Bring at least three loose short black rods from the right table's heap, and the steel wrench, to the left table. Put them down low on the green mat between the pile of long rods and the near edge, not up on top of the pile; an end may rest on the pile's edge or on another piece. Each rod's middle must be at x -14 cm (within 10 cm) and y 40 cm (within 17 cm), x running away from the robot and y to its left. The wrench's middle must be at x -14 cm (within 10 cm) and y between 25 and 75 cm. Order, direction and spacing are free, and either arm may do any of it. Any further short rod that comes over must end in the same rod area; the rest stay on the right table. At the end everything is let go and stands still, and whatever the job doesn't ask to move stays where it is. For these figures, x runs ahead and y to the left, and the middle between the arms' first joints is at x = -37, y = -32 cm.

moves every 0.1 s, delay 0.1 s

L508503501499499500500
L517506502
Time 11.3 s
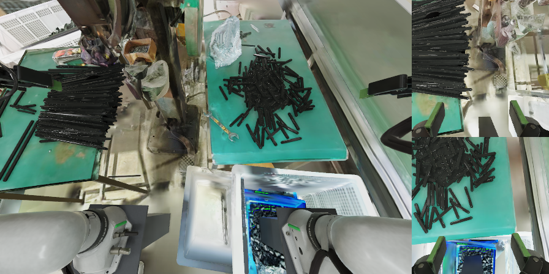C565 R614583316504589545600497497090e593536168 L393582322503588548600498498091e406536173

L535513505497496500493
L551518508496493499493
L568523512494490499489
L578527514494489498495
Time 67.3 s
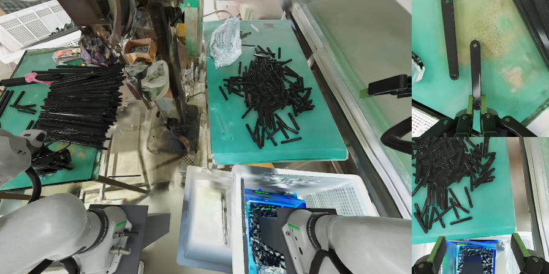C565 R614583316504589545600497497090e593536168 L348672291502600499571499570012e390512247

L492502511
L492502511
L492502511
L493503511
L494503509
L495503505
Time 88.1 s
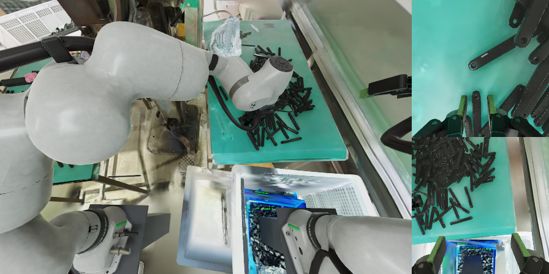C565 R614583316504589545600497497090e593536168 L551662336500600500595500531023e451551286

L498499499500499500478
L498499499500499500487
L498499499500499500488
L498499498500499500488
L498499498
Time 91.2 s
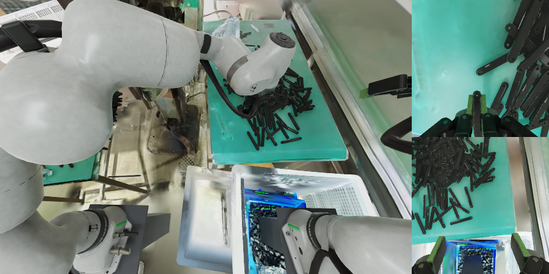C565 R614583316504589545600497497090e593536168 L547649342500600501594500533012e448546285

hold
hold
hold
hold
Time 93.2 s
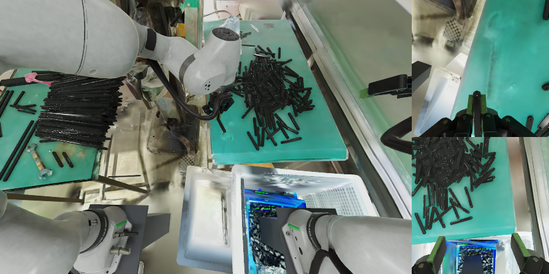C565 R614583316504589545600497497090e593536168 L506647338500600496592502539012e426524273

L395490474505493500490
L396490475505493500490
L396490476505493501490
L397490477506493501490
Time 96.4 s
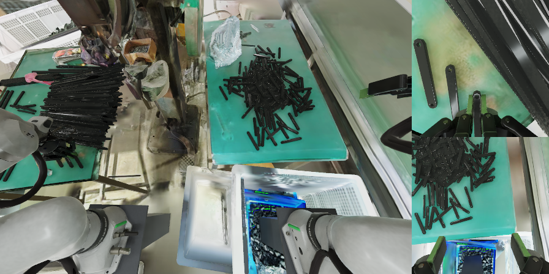C565 R614583316504589545600497497090e593536168 L347673305502600499572500569012e389515256

L501501502
L502501501
L502501501
L502501501
L502501501
L502501501
L502501500
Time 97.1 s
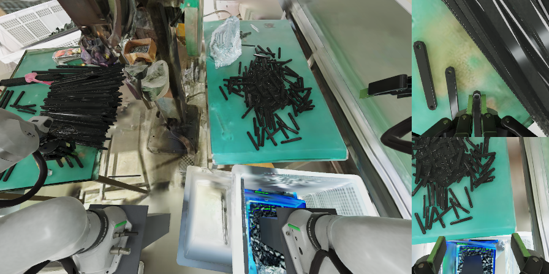C565 R614583316504589545600497497090e593536168 L347673306501600500572500569012e388515257

L503501499
L502501497
L501500497
L501500497
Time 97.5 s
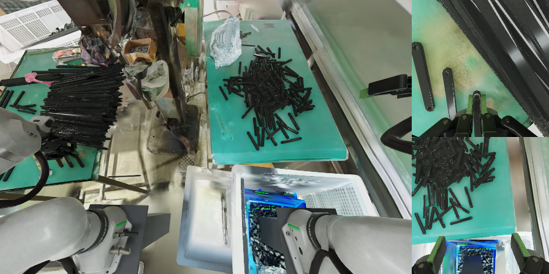C565 R614583316504589545600497497090e593536168 L347673306501600500572500569012e389515257

L500500498
L500499498500500500514
L500499498500500500513
L501491498500500500513
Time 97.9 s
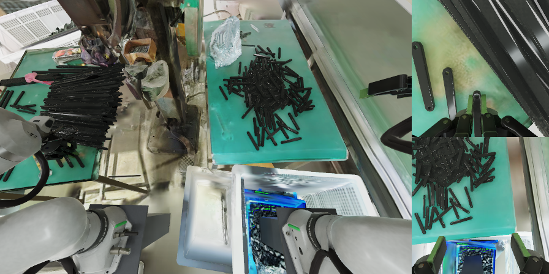C565 R614583316504589545600497497090e593536168 L347673306500600500572500569020e389515257

L501483498500500500505
L500465498
L500448498
L496435501499499500514
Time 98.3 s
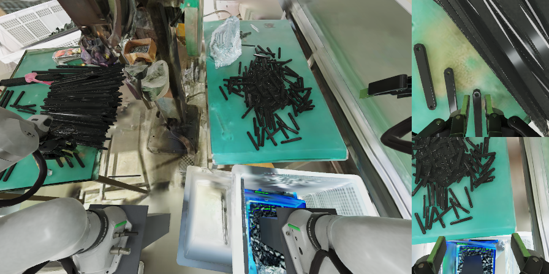C565 R614583316504589545600497497090e593536168 L347669307500600500573500568025e391513252

L491428505500498500514
L485428508500498501525
L480431508499497501515
L480445504498497501518
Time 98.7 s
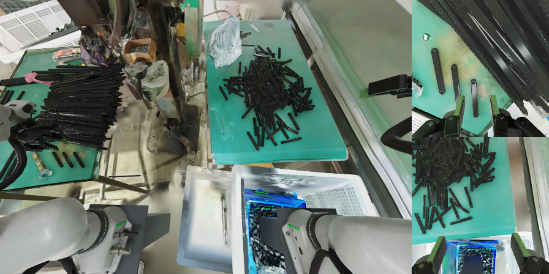C565 R614583316504589545600497497090e593536168 L345650312502600502574497568047e396510238

L481457501497497502511
L485474495496498502505
L489485491496498502500
L491492489496498502500
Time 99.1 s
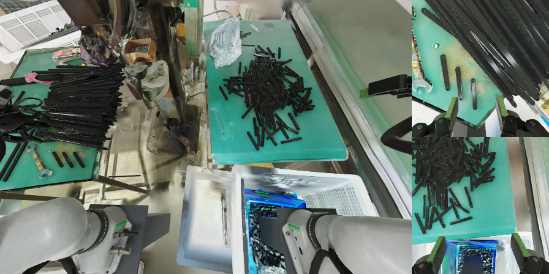C565 R614583316504589545600497497090e593536168 L342641315502600503574497568058e398510233

L492494489496497502500
L492494489496497502500
L492494489496497502500
L492494489496498502500
L492494489496498502500
L493494491497498502500
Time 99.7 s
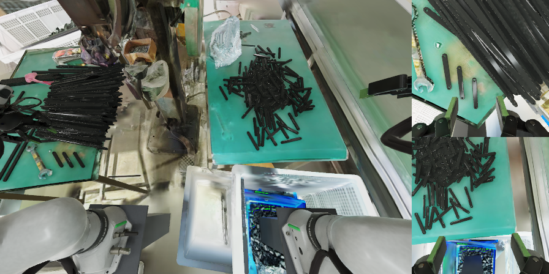C565 R614583316504589545600497497090e593536168 L341641314501600502573498568058e398510232

L494495492498498501500
L495495493
L495495493
L495495493
L495495493
L495495493
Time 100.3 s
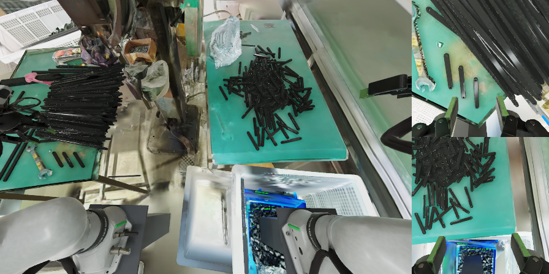C565 R614583316504589545600497497090e593536168 L341641313501600501573498569058e398510232

L496495494
L497496496
L499498498
hold
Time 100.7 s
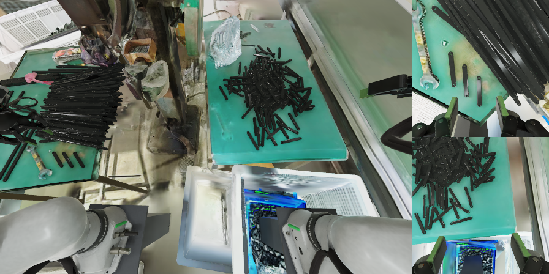C565 R614583316504589545600497497090e593536168 L340639312501600501572499569058e398510231

hold
hold
hold
hold
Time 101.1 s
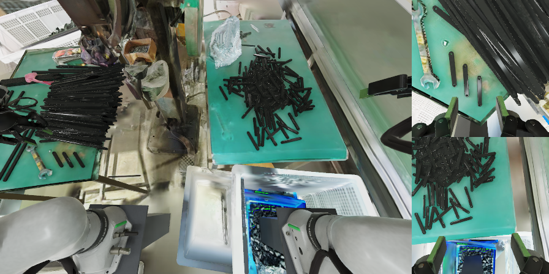C565 R614583316504589545600497497090e593536168 L340639312501600500572499569058e398510231

hold
hold
hold
hold
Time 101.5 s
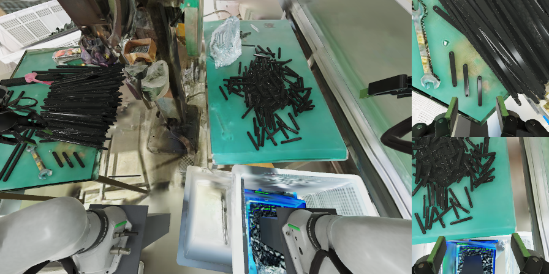C565 R614583316504589545600497497090e593536168 L340639312500600500572500569058e398510231

hold
hold
hold
hold
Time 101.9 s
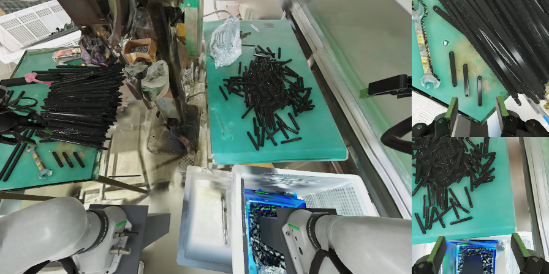C565 R614583316504589545600497497090e593536168 L340639312500600500572500569058e398510231

done
